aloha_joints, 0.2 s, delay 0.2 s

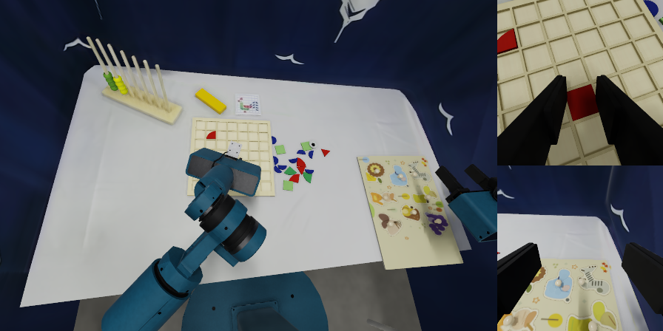R joints 69 -90 76 116 -31 -30 -152, 378 -429 129, 93 -2 -37, -2 -100 -1, 72. L joints -92 -105 142 -97 23 78 -25, 487 73 21, 52 -23 -82, -41 -91 0, 25. Camera 255 131 583, 35 -16 -92, -12 -99 12
[-1.602, -1.829, 2.486, -1.696, 0.408, 1.367, -0.442, 0.35, 1.196, -1.569, 1.333, 2.030, -0.535, -0.524, -2.650, 1.00]

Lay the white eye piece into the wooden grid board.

[-1.602, -1.829, 2.486, -1.696, 0.408, 1.367, -0.442, 0.56, 1.196, -1.569, 1.333, 2.030, -0.535, -0.524, -2.650, 1.00]
